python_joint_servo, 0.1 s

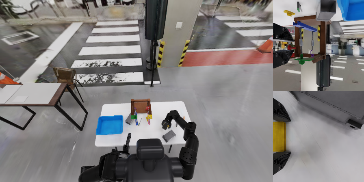R joints -62 -34 86 -46 35 -38 52, 485 -294 7, 0 -1 -100, 54 84 0, 66. L joints 8 54 -71 -128 124 -60 -35, 325 144 207, 97 -24 0, 0 1 100, 18. Camera -84 47 1376, 65 1 -76, -2 -100 -3
right.servo_j([-1.079, -0.596, 1.506, -0.808, 0.617, -0.656, 0.913])
right.gripper.move(0.066)
left.servo_j([0.144, 0.934, -1.239, -2.242, 2.167, -1.053, -0.611])
left.gripper.move(0.018)

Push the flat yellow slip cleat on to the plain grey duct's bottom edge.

right.servo_j([-1.082, -0.608, 1.503, -0.833, 0.610, -0.649, 0.925])
right.gripper.move(0.025)
left.servo_j([0.137, 0.950, -1.250, -2.248, 2.138, -1.057, -0.581])
left.gripper.move(0.058)
